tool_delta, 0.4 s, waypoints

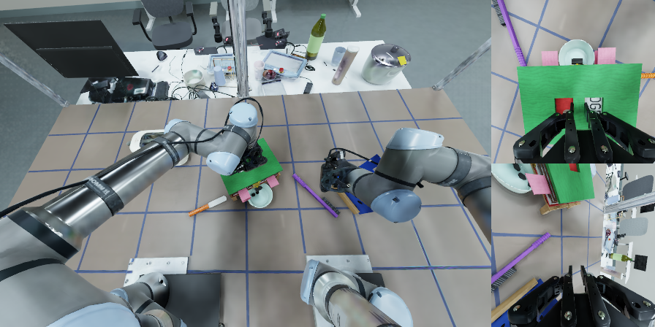R 287 600 273, -4 74 67, -4 -67 74, 21. L -24 662 305, 0 100 0, -90 0 -43, 24. Camera 810, -4 91 42, 100 5 0

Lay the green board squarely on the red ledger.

R500500500500500500501 L500501503500500500516
